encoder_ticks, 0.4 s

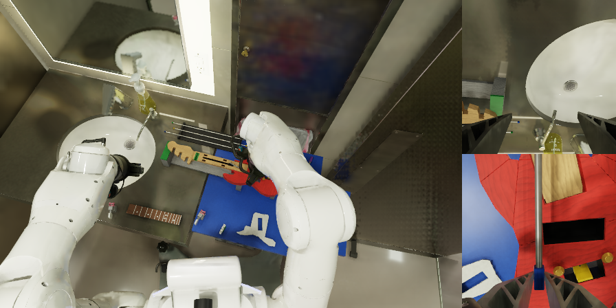R joints -122 91 100 -93 110 39 48, 422 -155 134, -3 -6 -100, 83 -56 1, 7. L joints -89 -83 97 -118 21 -36 5, 428 277 222, 41 7 -91, 8 99 11, 58. Camera 40 -39 1083, 44 -2 -90, -2 -100 1
659,3081,3186,990,3301,2494,2597,7,1033,1107,3153,708,2287,1633,2099,58

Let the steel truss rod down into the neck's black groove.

578,3141,3209,1120,3243,2463,2677,0,1033,1107,3153,708,2287,1633,2099,59
